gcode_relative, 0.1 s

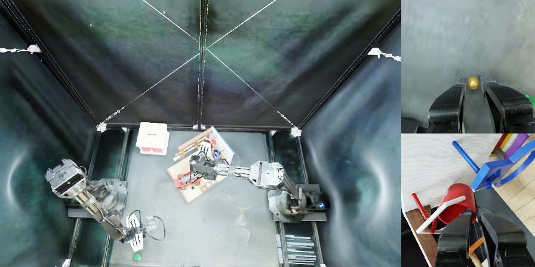R 244 -49 160, 68 -34 -65, -61 23 -76, 4. L -154 259 53, 10 -23 -97, -93 -37 -1, 15. Camera -209 9 1248, 44 -1 -90, 2 -100 2

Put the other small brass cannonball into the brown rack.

T1 G91 G1 X0.1 Y-0.7 Z-2.8 A-0.4 B0.1 C0.5 S0.0
T2 G91 G1 X0.0 Y0.0 Z0.0 A0.0 B0.0 C0.0 S0.0
